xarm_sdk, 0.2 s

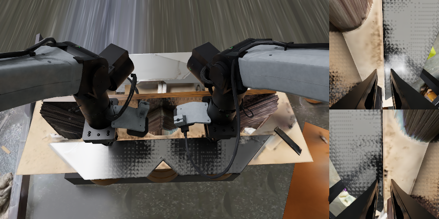R 285 -126 19, -9 1 -100, 100 2 -9, 28. L 281 129 24, -7 0 -100, -100 -1 7, 29. Camera 58 6 547, 49 -2 -87, -3 -100 1
right.set_servo_cartesian([285.4, -126.2, 18.5, -174.8, -0.5, 91.1])
right.set_gripper_position(243)
left.set_servo_cartesian([280.7, 129.0, 23.8, 175.9, -0.2, -89.3])
left.set_gripper_position(249)

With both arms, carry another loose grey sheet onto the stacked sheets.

right.set_servo_cartesian([278.0, -130.9, 16.3, -173.6, 0.5, 91.1])
right.set_gripper_position(241)
left.set_servo_cartesian([273.2, 132.0, 16.3, 174.1, 0.5, -89.2])
left.set_gripper_position(245)
